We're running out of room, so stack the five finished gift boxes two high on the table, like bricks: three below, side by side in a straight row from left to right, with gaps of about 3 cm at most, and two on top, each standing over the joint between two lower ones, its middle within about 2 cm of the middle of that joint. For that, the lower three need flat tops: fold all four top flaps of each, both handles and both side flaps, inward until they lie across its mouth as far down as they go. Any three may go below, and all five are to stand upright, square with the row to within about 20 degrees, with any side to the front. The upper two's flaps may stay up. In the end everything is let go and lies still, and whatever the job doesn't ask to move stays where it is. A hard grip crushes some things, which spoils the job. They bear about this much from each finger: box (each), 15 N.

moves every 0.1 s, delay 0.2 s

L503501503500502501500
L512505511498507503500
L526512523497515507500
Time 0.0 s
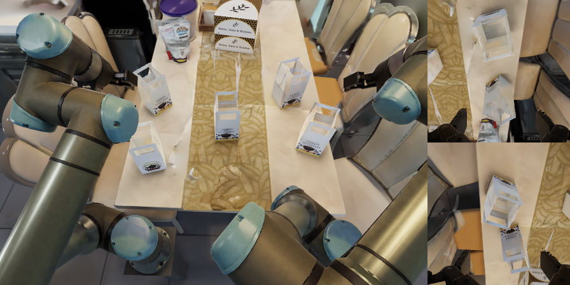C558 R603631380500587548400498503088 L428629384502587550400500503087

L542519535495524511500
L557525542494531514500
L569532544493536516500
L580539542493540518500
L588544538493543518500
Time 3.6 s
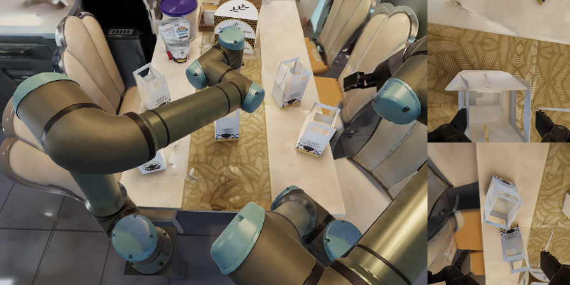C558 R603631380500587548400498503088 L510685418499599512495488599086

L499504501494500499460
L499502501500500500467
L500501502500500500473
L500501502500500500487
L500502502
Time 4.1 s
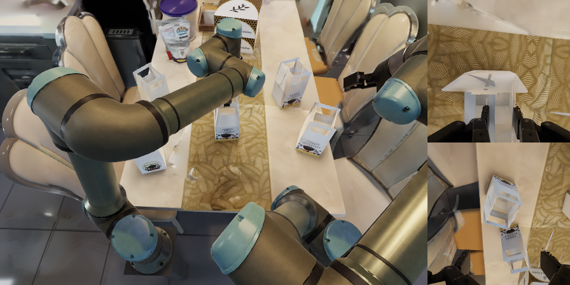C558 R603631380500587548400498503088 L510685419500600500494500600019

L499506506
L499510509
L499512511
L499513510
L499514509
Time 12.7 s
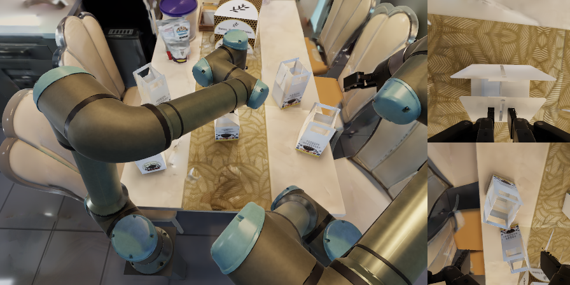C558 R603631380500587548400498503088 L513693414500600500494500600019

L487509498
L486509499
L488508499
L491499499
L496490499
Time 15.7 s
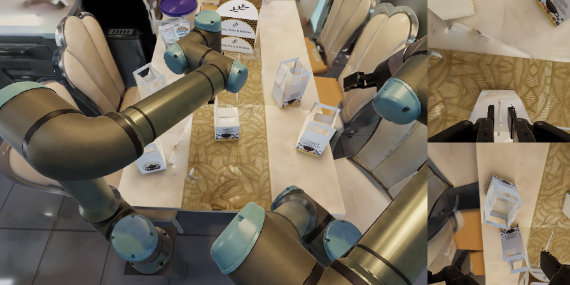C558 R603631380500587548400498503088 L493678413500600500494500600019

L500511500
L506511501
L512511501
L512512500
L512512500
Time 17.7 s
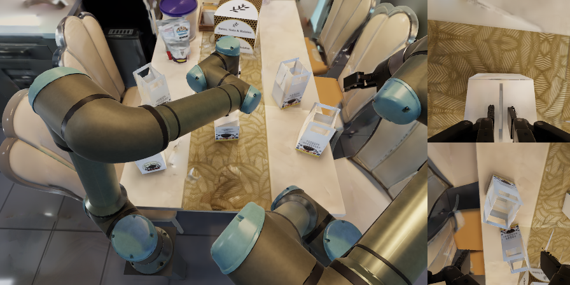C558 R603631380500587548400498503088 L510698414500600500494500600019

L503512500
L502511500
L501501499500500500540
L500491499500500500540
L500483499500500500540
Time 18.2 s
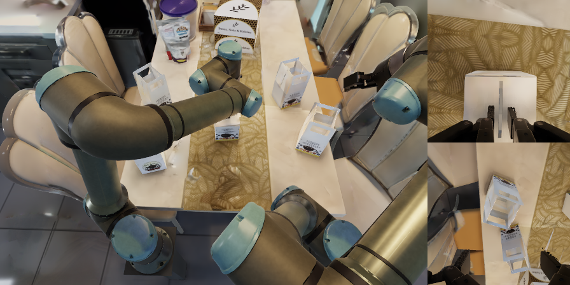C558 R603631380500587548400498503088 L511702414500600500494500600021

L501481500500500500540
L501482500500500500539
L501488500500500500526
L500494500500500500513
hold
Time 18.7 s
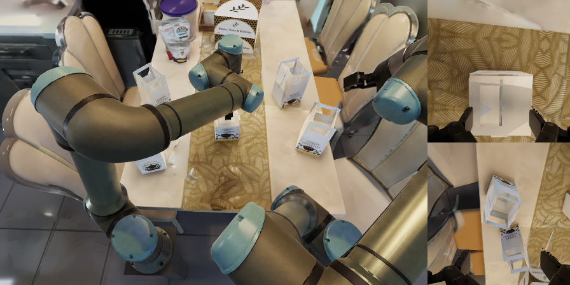C558 R603631380500587548400498503088 L511695414500600500494500600087

hold
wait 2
L496496499
L484488495502499500500
L466477488504498500500
L447467480505497500500
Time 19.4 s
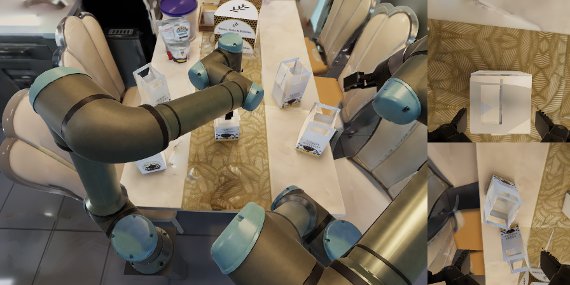C558 R603631380500587548400498503088 L509693413500600500494500600087

L432462472506496500500
L422461464507495501500
L415465456508494501500
L413470450509494501500
L414479446509494502500
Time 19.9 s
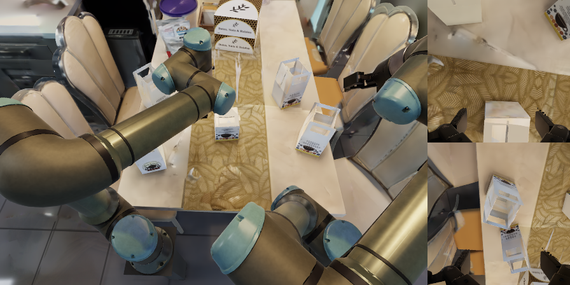C558 R603631380500587548400498503088 L479677402499599510488490599087

L421487445508494502500
L428494447507494502500
L438501452507495502500
L450505459506496502500
L464507469504497502500
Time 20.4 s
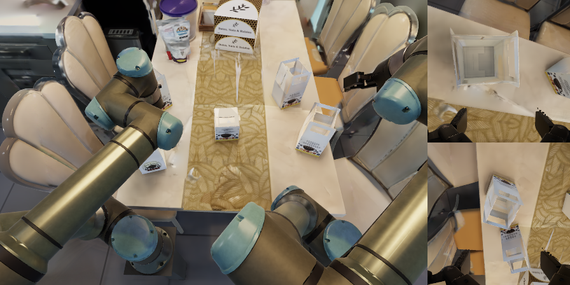C558 R603631380500587548400498503088 L443671380496597523479477595087

L477505480502498501500
L490503491
L497501497
hold
hold
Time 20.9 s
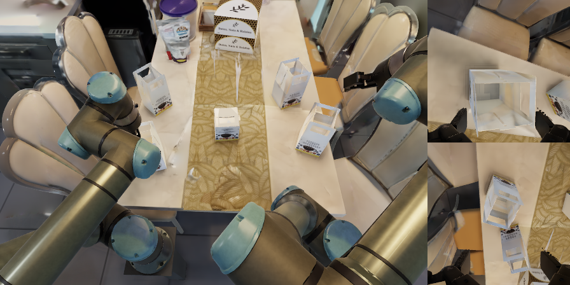C558 R603631380500587548400498503088 L433673372493596527477473593087

hold
R501500498
R505499493499503500500
R509497484498506501500
R514495475497510501500
R516493467497513502500
R516493460496516502500
R513494453496518503500
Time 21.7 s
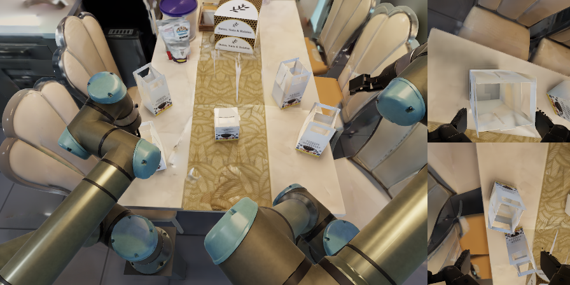C558 R607629372503589546401497513088 L433673371493596527477473593087

R508495449495520503500
R502496447495523504500
R494497448495525505500
R485501451496527506500
R476504457496527506500
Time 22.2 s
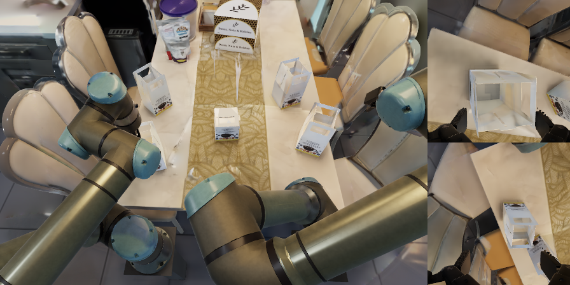C558 R609627350511592536411493545088 L433673371493596527477473593087

R468508466496528507500
R461512478496529508500
R457517491497530508500
R457521505498530508500
R461525520499529508500
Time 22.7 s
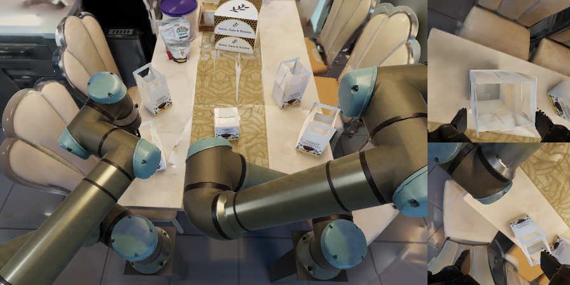C558 R594632336513596526441487579088 L433673371493596527477473593087

R465530532501528509500
R473533543501529508500
R482536552502528508500
R493538558502527507500
R503540561503524507500
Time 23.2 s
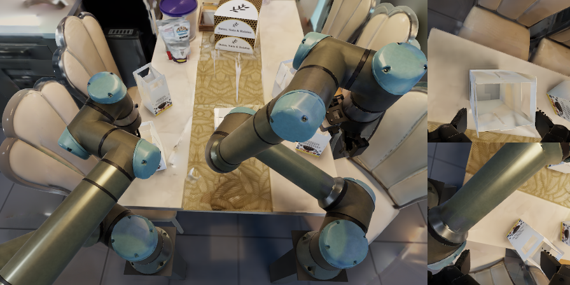C558 R580645351511597521483481597088 L433673371493596527477473593087

R513540561503523506500
R521539558504521505500
R526537553504520504500
R529535546503517504500
R529531539503515503500
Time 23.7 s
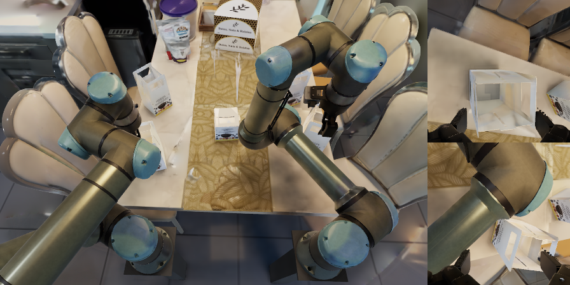C558 R587662378510597524520475595088 L433673371493596527477473593087

R527525531502511503500
R521518522502508501500
R514512513501505501500
R506506506
R502502502
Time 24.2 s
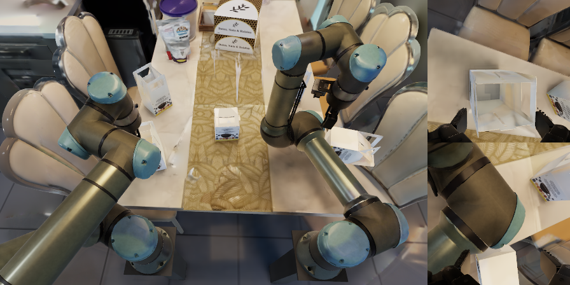C558 R598673390511596525536472589088 L433673371493596527477473593087

hold
hold
hold
hold
hold
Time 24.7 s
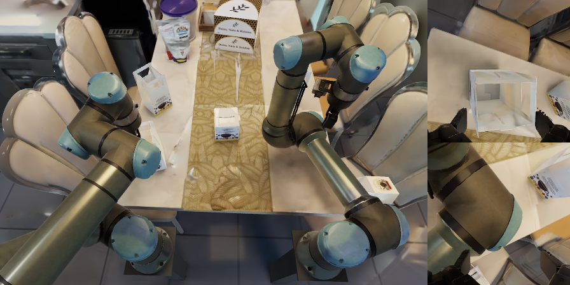C558 R598673391511596525537472589088 L433673371493596527477473593087

hold
hold
hold
hold
hold
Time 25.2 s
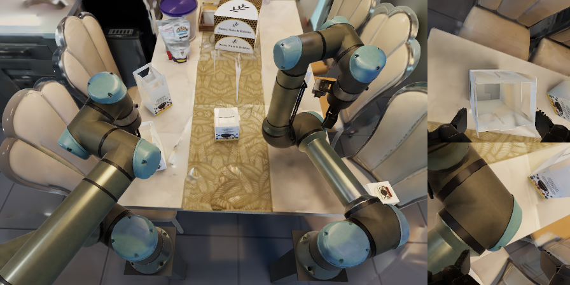C558 R598673391511596525537472588088 L433673371493596527477473593087

R498499498
R493494493499497500500
R485487485498494499500
R478479476498490498500
R473473467498488497500
R471468459498485497500
R471463452497482496500
R475461446496480496500
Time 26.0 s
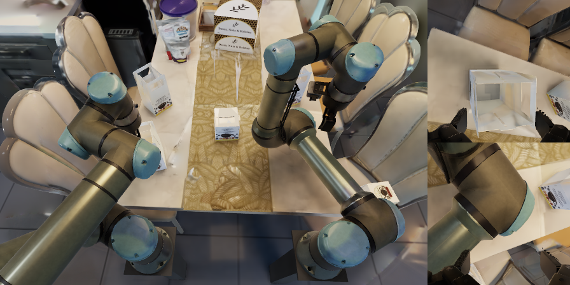C558 R588665380510597523523475594088 L433673371493596527477473593087

R481459441496478495500
R490460439497476494500
R500460439498474493500
R511462443498473492500
R521464449499473492500
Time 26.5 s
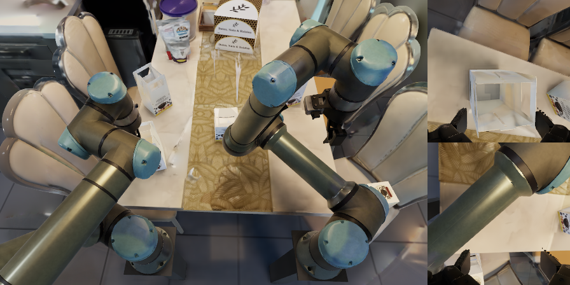C558 R580647355511597521487481597088 L433673371493596527477473593087

R529467459499472492500
R537471471500471492500
R542475484501470492500
R544480498502470492500
R542484512503470492500
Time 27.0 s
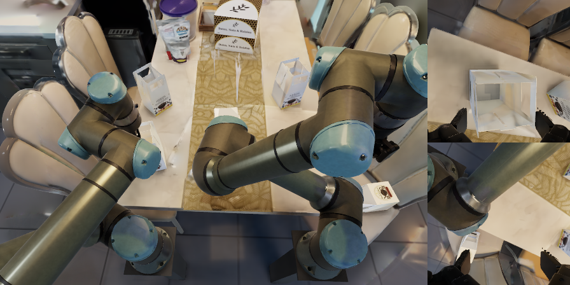C558 R592632337514596524444487582088 L433673371493596527477473593087

R538488525503471492500
R531493537504471493500
R523497546504473494500
R515500550505474495500
R505502553505475495500
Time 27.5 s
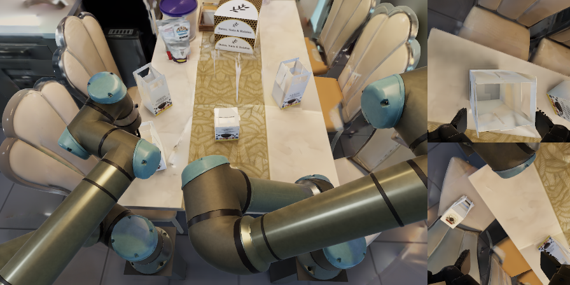C558 R608627347513593535413493549088 L433673371493596527477473593087

R497505553505478496500
R490506551505480497500
R486507547504482498500
R484507540504484498500
R484507532503487499500
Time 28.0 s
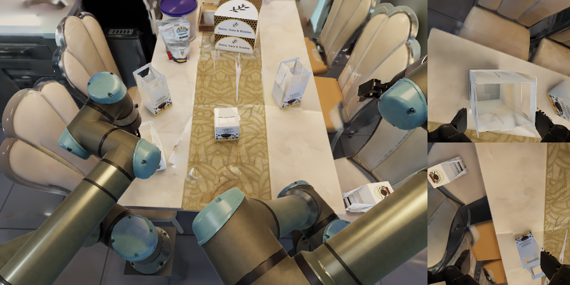C558 R608628370505589545401497516088 L433673371493596527477473593087

R487506523502491499500
R492504515501495500500
R496503507
R499502502
hold
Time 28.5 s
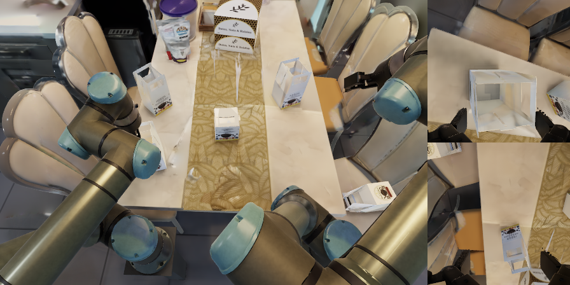C558 R603630380500587549400498503088 L433673371493596527477473593087

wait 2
R514516501497499499500
R549556497489498496500
R588608484478497493500
R569587483482498495500
R569602465478495496500
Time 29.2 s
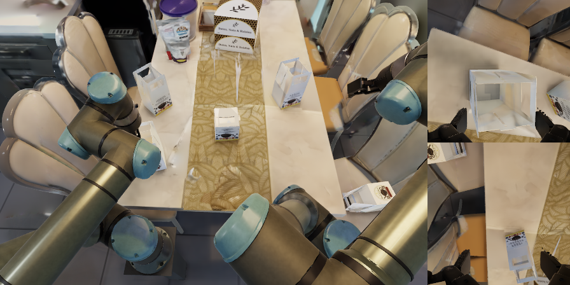C558 R618647378503592538400502502088 L433673371493596527477473593087

R563609448476492499500
R554599452478493500500
R532576453483494502500
R517549466489496502500
R514543470490496502500
